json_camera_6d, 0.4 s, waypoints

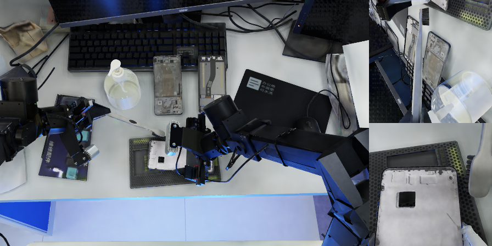R -14 77 874, -71 27 65, 4 -91 42, 74. L -176 -24 798, 75 -15 64, -58 31 75, 7. Camera 866, 1 -39 -92
{"right": {"position": [-0.014, 0.077, 0.874], "rotation": [-0.704, -0.322, -0.633, 0.036, -0.906, 0.421], "gripper": 0.074}, "left": {"position": [-0.176, -0.024, 0.798], "rotation": [0.305, 0.941, -0.145, -0.584, 0.305, 0.752], "gripper": 0.007}}

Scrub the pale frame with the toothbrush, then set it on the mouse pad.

{"right": {"position": [-0.015, 0.083, 0.885], "rotation": [-0.749, -0.297, -0.592, 0.031, -0.909, 0.416], "gripper": 0.033}, "left": {"position": [-0.157, 0.019, 0.796], "rotation": [0.311, 0.928, -0.204, -0.420, 0.327, 0.846], "gripper": 0.000}}
